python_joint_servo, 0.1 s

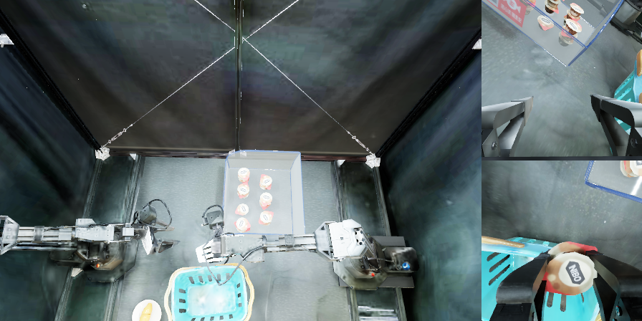R joints 4 26 -29 -8 84 77, -20 47 176, 13 13 -98, 32 -94 -9, 30. L joints 11 -47 78 6 2 -36, 49 215 115, 15 -83 -53, -79 -42 43, 62. Camera -221 -13 1238, 46 0 -89, 3 -100 1
right.servo_j([0.066, 0.456, -0.501, -0.135, 1.473, 1.345])
right.gripper.move(0.030)
left.servo_j([0.195, -0.827, 1.358, 0.101, 0.030, -0.634])
left.gripper.move(0.062)

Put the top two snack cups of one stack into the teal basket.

right.servo_j([0.184, 0.571, -0.661, -0.143, 1.489, 1.416])
right.gripper.move(0.024)
